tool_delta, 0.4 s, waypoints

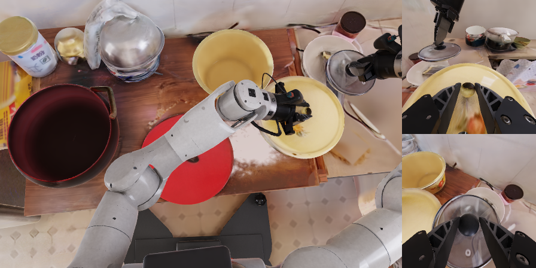R 450 825 460, -34 83 45, 81 1 59, 40. L 299 849 332, 85 53 9, 11 -1 -99, 29. Camera 1032, 0 96 30, 100 0 0

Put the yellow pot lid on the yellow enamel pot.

R500500500500500500460 L471388437526501485471
